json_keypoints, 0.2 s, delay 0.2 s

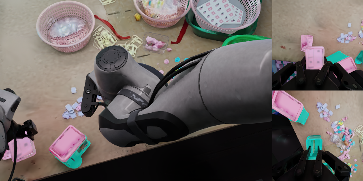R 377 -40 107, 0 0 -100, 93 -36 0, 28. L 381 280 107, 1 -1 -100, 12 -99 1, 72. Camera 67 -2 955, 41 -12 -90, -27 -96 0
{"right": {"points": [377.9, -39.8, 226.7, 354.9, -31.7, 106.7, 400.1, -48.9, 106.7]}, "left": {"points": [380.0, 280.7, 227.3, 387.2, 234.1, 107.8, 375.8, 325.4, 106.9]}}

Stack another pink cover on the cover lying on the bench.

{"right": {"points": [376.0, -34.7, 227.5, 353.2, -26.6, 107.5, 398.3, -43.5, 107.5]}, "left": {"points": [388.6, 307.9, 185.6, 388.0, 281.7, 65.6, 387.8, 333.7, 65.5]}}
